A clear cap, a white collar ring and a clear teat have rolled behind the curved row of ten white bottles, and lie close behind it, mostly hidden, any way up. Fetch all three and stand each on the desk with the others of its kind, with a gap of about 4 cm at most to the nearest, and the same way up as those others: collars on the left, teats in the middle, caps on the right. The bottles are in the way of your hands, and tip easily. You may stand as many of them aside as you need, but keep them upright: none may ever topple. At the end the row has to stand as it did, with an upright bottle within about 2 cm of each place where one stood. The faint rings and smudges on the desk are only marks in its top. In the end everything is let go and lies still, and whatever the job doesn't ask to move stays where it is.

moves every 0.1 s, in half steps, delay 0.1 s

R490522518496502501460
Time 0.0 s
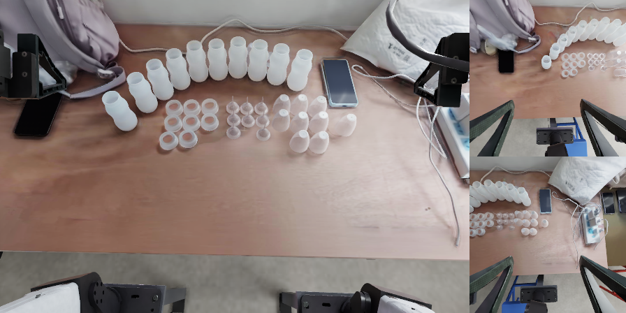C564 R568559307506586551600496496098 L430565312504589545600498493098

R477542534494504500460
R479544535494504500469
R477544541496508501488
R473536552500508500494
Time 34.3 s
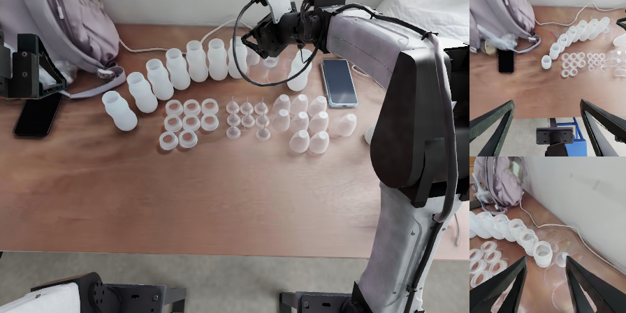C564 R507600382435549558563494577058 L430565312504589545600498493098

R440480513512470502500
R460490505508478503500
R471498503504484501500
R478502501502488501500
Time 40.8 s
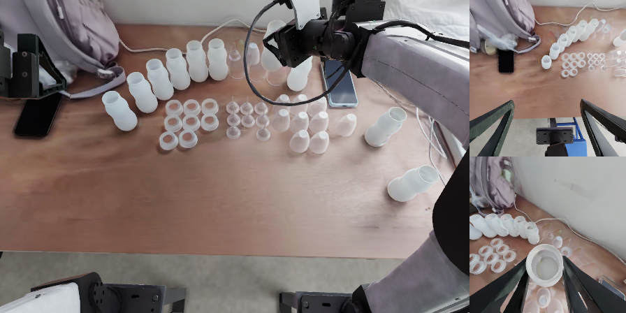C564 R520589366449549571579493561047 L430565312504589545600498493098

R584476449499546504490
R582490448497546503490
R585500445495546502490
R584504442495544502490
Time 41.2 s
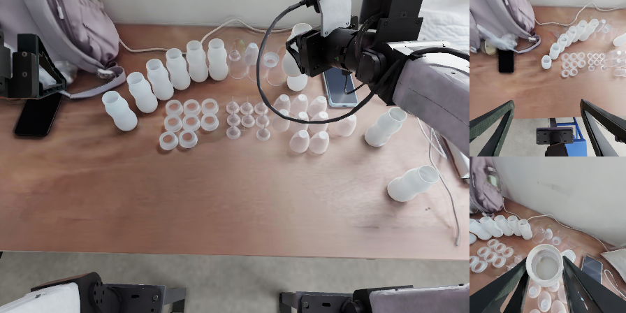C564 R532585355465549580590494544047 L430565312504589545600498493098

R584508442495544502490
R584514441495546502490
R583520440495544502490
R584524441495546502490
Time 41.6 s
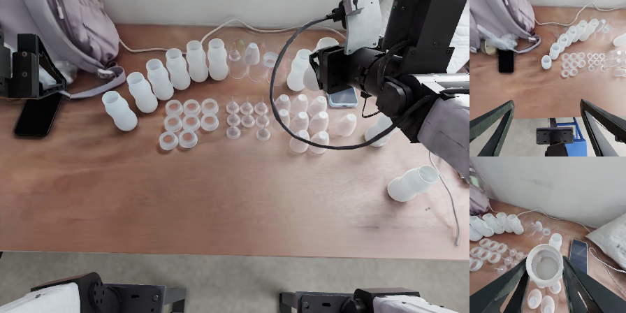C564 R542585345479549584596495527047 L430565312504589545600498493098

R585528439497546503490
R582530442497544503490
R580534441497544503490
R578536440495542502490
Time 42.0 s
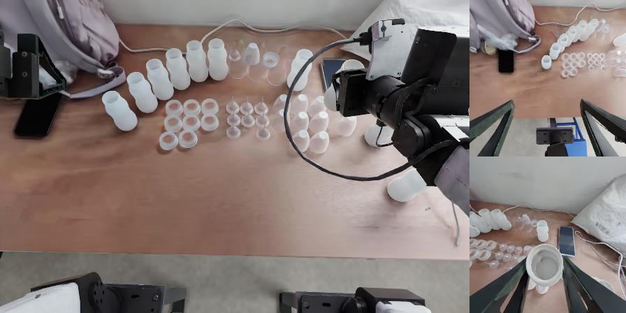C564 R553589336494551586599496509047 L430565312504589545600498493098

R579540439495542502490
R563530454495534502490
R561536453497534503490
R565544448497536503490
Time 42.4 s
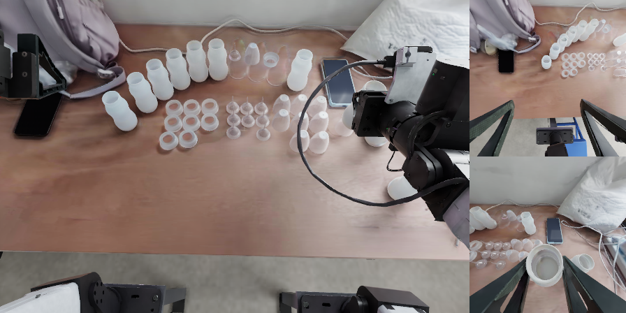C564 R562593328506552585600497495047 L430565312504589545600498493098

R565544448497536501490
R549552464497528501490
R533558478496520501490
R524566479490516503490
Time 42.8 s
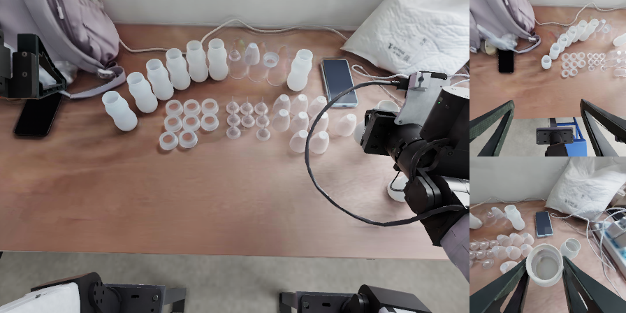C564 R568599322515552584599498484047 L430565312504589545600498493098

R521562482490514503490
R520556484491514501490
R519546488493512502490
R516540491496510501490
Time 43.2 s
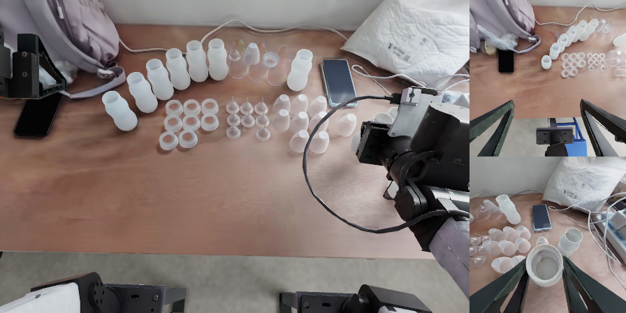C564 R569606321516555582598498483047 L430565312504589545600498493098

R512534496499508502490
R510536497499508502490
R508538496499506502490
R506538496
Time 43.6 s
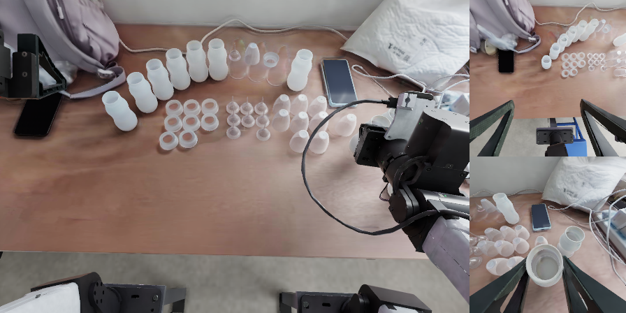C564 R569608322516552584598498482047 L430565312504589545600498493098

R504538495497504501490
R505530493
R505526491496506501490
R505520491497506501490
